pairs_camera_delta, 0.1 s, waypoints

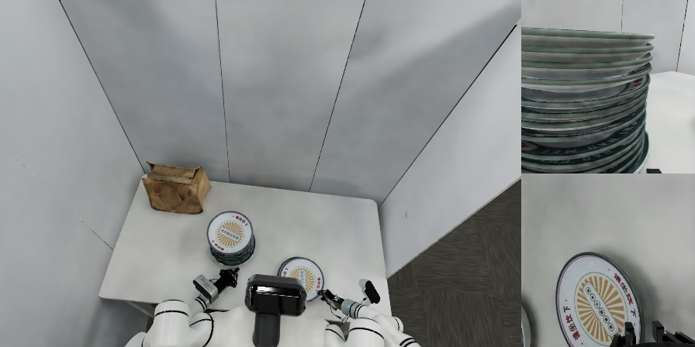R 247 491 1264, -46 6 89, 53 82 22, 25. L -101 412 1342, 61 -41 69, 76 55 -34, 0. Camera 1387, 2 -54 -84

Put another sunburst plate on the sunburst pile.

R: position x=-7 y=-7 z=-6 rotation rx=+0.2 ry=+0.3 rz=-0.3 grip=-11 | L: position x=+0 y=+0 z=+0 rotation rx=+0.0 ry=+0.4 rz=+0.3 grip=+1
